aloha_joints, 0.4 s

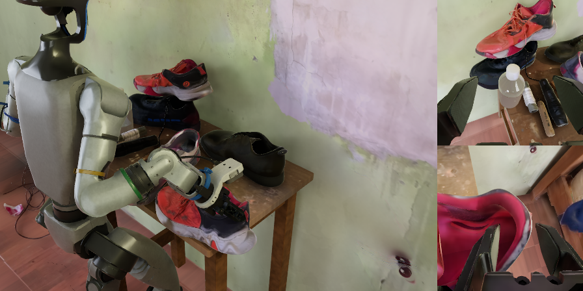R joints 25 -17 -39 -42 10 69 22, 134 -361 99, 57 -35 -74, -29 -93 22, 41. L joints 1 27 60 -34 -5 56 -80, 230 269 211, 87 -40 -29, -40 -91 7, 82. Camera -494 -844 785, 64 54 -54, 65 -76 0
[0.024, 0.474, 1.047, -0.593, -0.083, 0.976, -1.402, 1.00, 0.441, -0.289, -0.684, -0.735, 0.183, 1.204, 0.386, 0.50]

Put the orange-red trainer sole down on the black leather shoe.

[0.024, 0.474, 1.047, -0.593, -0.083, 0.976, -1.402, 1.00, 0.367, -0.308, -0.621, -0.575, 0.142, 1.117, 0.353, 0.00]
